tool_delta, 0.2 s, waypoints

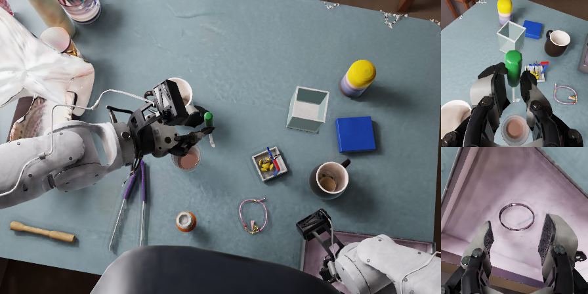R 257 1013 -25, 0 100 1, 86 0 51, 57. L -28 791 233, 87 36 33, 36 -3 -93, 14. Camera 1039, 0 97 23, 100 0 0

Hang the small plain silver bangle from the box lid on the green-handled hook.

R499500508500500500501 L500500500500500500486
